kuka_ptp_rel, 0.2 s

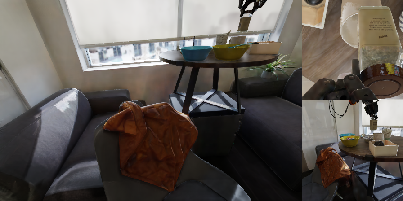R joints -15 13 -19 -85 2 126 7, 632 -396 214, 35 -27 -90, 62 78 1, 43. Camera 178 525 147, 77 -42 -48, -51 -86 -6

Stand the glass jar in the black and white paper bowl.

PTP_REL {A1 2.07, A2 3.44, A3 1.39, A4 2.26, A5 -0.26, A6 1.07, A7 1.50}
GRIP(2.7)
